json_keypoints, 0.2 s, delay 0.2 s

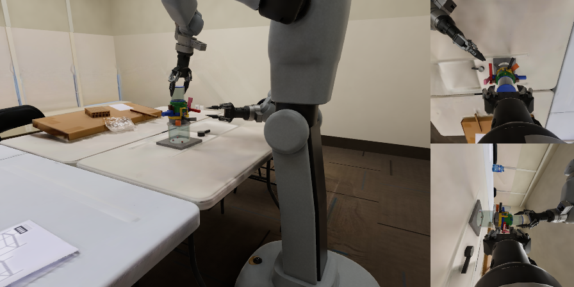R 421 -93 142, 74 67 7, -11 1 99, 31. L 515 2 225, 26 -2 -97, 6 100 0, 80. Camera -246 975 371, 49 -82 -29, -86 -51 0
{"right": {"points": [332.2, -172.6, 133.2, 423.9, -92.9, 116.3, 418.5, -92.2, 166.7]}, "left": {"points": [483.8, 4.1, 341.1, 518.0, 51.6, 225.0, 511.6, -48.4, 225.5]}}

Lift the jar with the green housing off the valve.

{"right": {"points": [332.1, -172.6, 132.9, 423.7, -92.8, 115.3, 418.2, -92.1, 167.2]}, "left": {"points": [486.0, 3.7, 333.5, 520.1, 51.7, 217.4, 513.7, -49.3, 217.8]}}
